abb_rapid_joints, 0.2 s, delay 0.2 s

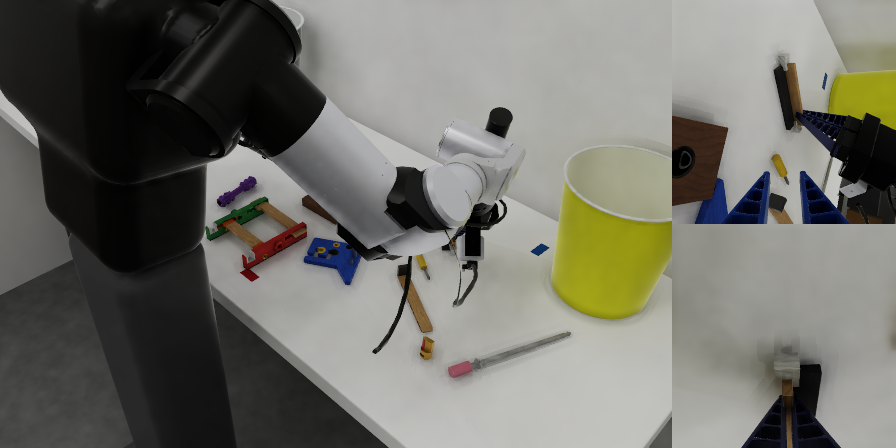R joints -36 -35 24 -71 -53 63 60, 468 -200 21, 24 24 -94, -71 70 0, 6. L joints -27 39 -54 -101 21 19 -12, 391 -32 98, 56 -67 -49, 23 -44 87, 22. Camera -364 -746 822, 54 56 -62, 72 -70 -1
T_ROB_R: MoveAbsJ [-36.2,-34.6,23.9,-71.0,-52.9,63.1,60.0], vmax, fine, tool0;
T_ROB_R: g_MoveTo 5.6;
T_ROB_L: MoveAbsJ [-27.0,39.4,-54.5,-101.3,20.6,19.2,-12.4], vmax, fine, tool0;
T_ROB_L: g_MoveTo 22.2;

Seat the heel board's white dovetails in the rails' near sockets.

T_ROB_R: MoveAbsJ [-35.7,-36.1,22.0,-75.8,-58.1,67.9,61.4], vmax, fine, tool0;
T_ROB_R: g_MoveTo 0.0;
T_ROB_L: g_MoveTo 21.3;
